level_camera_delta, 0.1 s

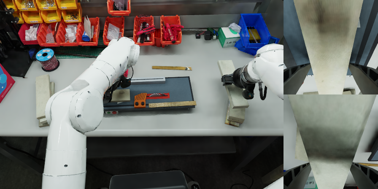R 350 733 569, -2 89 46, -100 0 -5, 61. L -205 806 564, -41 91 -1, 2 0 -100, 63. Camera 874, -3 82 57, 100 4 0

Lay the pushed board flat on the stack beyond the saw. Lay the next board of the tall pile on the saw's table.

R525514495500518500459 L500499500507500501518
